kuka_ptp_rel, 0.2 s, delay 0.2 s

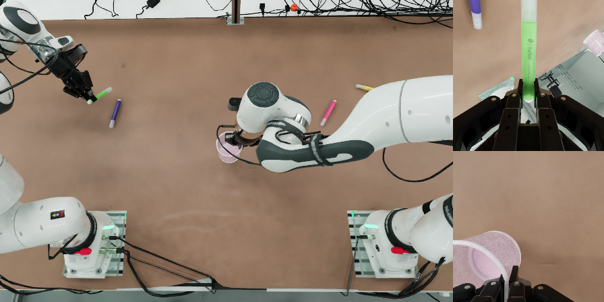R joints 31 14 31 -124 -8 142 68, 276 -8 160, 3 11 -99, -3 -99 -11, 6. L joints 13 29 3 -100 -23 78 24, 450 531 186, -59 -54 -59, 17 -80 57, 16. Camera -48 31 1044, 33 1 -95, 0 -100 -1

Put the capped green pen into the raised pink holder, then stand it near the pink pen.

R: PTP_REL {A1 -0.95, A2 0.39, A3 -0.70, A4 1.24, A5 0.12, A6 -0.86, A7 -1.79}
R: GRIP(0.3)
L: PTP_REL {A1 -0.51, A2 -1.15, A3 -0.57, A4 -2.41, A5 -3.85, A6 -0.81, A7 -4.16}
L: GRIP(0.3)
